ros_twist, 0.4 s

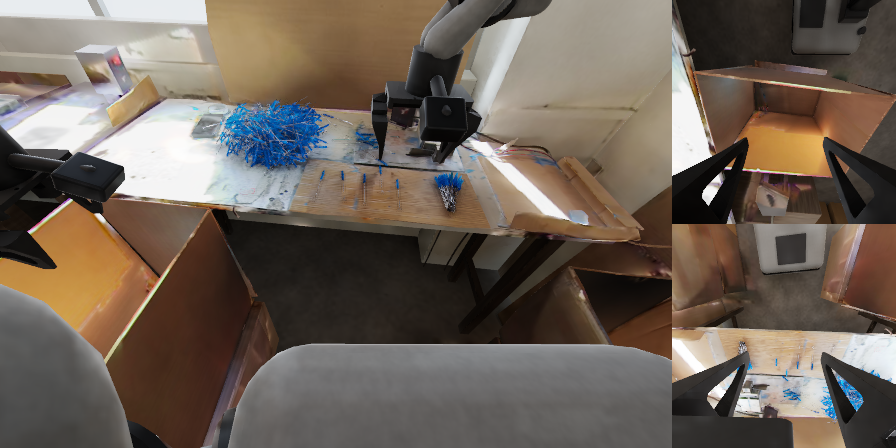R 410 -60 207, -1 1 -100, 8 100 0, 89. L 281 398 163, 3 1 -100, -100 -1 -3, 89. Base. Camera 62 61 412, 69 -1 -72, 0 -100 2

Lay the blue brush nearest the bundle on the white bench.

right_twist: {linear: {x: 0.000, y: 0.000, z: 0.000}, angular: {x: 0.00, y: 0.00, z: 0.00}}
right_gripper: {position: 0.090}
left_twist: {linear: {x: 0.000, y: 0.000, z: 0.000}, angular: {x: 0.00, y: 0.00, z: 0.00}}
left_gripper: {position: 0.089}
cmd_vel: {linear: {x: 0.050, y: -0.007}, angular: {z: 0.014}}
